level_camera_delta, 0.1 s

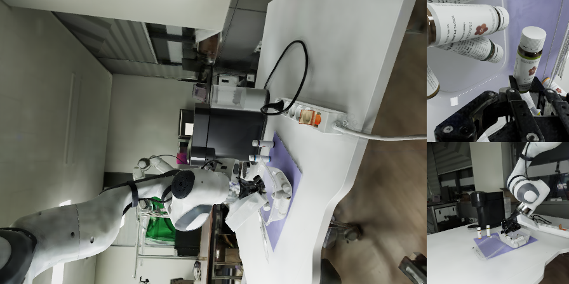R -728 253 317, -60 76 23, -78 -52 -35, 21. Camera 310, -81 10 57, 13 99 0

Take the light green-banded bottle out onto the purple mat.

R512437488481519518479
